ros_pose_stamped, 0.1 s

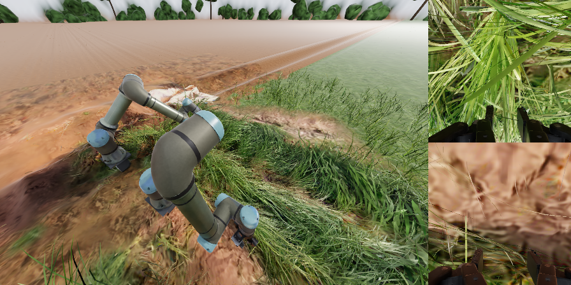R 107 -779 95, -3 -11 -99, 26 96 -12, 55. L 758 -76 208, 47 -39 -79, 41 89 -20, 30. Camera -82 -706 969, 58 39 -71, 55 -83 0
right_pose: {position: {x: 0.1074, y: -0.7787, z: 0.0948}, orientation: {x: -0.131, y: -0.990, z: 0.059, w: 0.007}}
right_gripper: {position: 0.0547}
left_pose: {position: {x: 0.7584, y: -0.0761, z: 0.2081}, orientation: {x: 0.174, y: 0.930, z: -0.158, w: 0.284}}
left_gripper: {position: 0.0297}

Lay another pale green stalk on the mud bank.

right_pose: {position: {x: 0.1075, y: -0.7787, z: 0.0948}, orientation: {x: -0.131, y: -0.990, z: 0.059, w: 0.007}}
right_gripper: {position: 0.0550}
left_pose: {position: {x: 0.7655, y: -0.0833, z: 0.1930}, orientation: {x: 0.175, y: 0.930, z: -0.158, w: 0.282}}
left_gripper: {position: 0.0302}
